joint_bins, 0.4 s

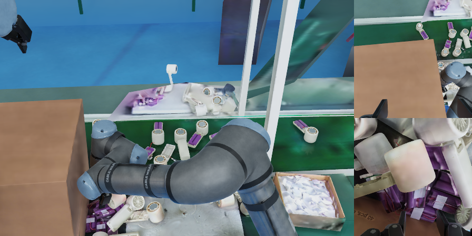R joints -36 -123 -86 -57 99 117, 482 220 99, -8 16 -98, -89 -46 0, 44. L joints 71 -101 46 -61 -82 -16, 382 342 733, 46 -1 -89, -2 -100 0, 88. Camera -400 -29 1120, 80 -2 -60, -2 -100 0

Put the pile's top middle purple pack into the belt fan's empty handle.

128 128 128 128 128 128 128 128 128 128 128 128 128 255
